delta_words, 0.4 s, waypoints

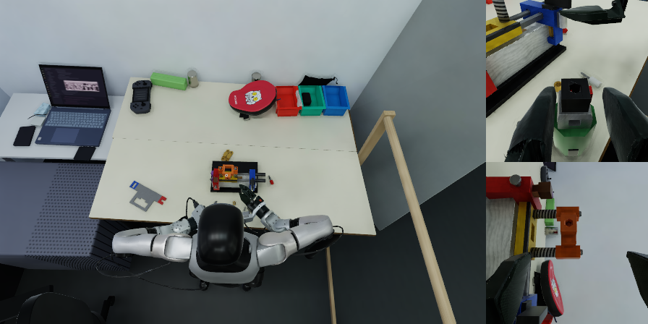R 17 978 402, -69 1 73, 0 -100 1, 75. L -73 1039 340, 82 26 52, 54 -1 -84, 34. Camera 1126, 2 88 48, 100 -2 0

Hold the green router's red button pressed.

R right 0 tipaway 0 open 1 L up 2 away 2 tipaway 0 close 5
